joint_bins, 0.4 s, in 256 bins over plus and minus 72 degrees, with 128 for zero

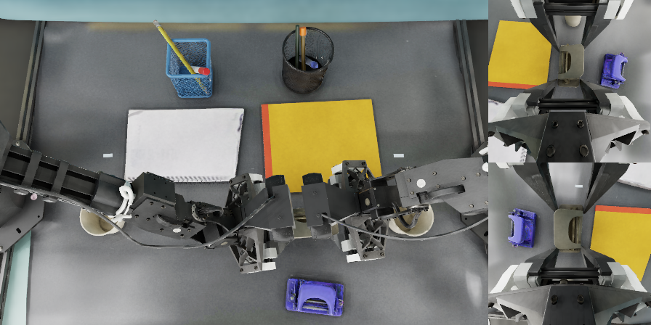R joints 9 -3 47 -1 26 1, -45 -140 50, -5 34 -94, 99 12 0, 50. L joints -11 23 20 62 14 -75, -53 -54 47, 9 -66 -75, -99 -14 0, 50. Camera -160 -8 785, 28 3 -96, 1 -100 -2

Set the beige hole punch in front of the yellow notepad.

126 129 134 130 122 124 36 130 134 124 136 126 120 33
